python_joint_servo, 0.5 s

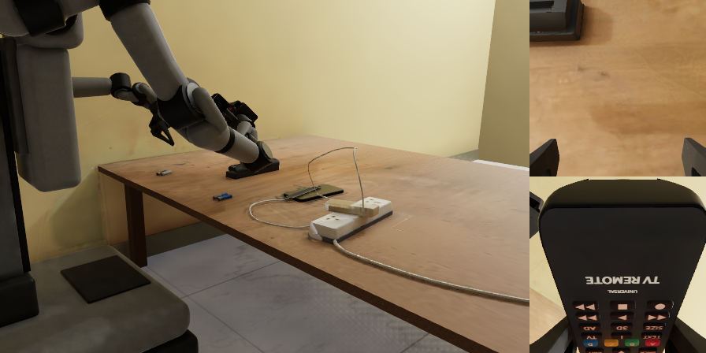R joints -20 11 -29 -57 -11 -70 -25, 490 57 197, 18 95 27, 62 -32 71, 46. L joints 14 61 9 -129 6 12 -66, 413 194 111, 21 -65 -73, -98 -11 -18, 66. Camera -258 -1025 341, 62 75 -25, 77 -64 0
right.servo_j([-0.354, 0.200, -0.503, -0.991, -0.185, -1.213, -0.444])
right.gripper.move(0.046)
left.servo_j([0.247, 1.073, 0.153, -2.257, 0.110, 0.204, -1.155])
left.gripper.move(0.066)

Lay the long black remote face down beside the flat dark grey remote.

right.servo_j([-0.396, 0.209, -0.553, -0.938, 0.171, -1.169, -0.650])
right.gripper.move(0.000)
left.servo_j([-0.054, 0.942, -0.067, -2.164, -0.064, 0.104, -1.238])
left.gripper.move(0.068)
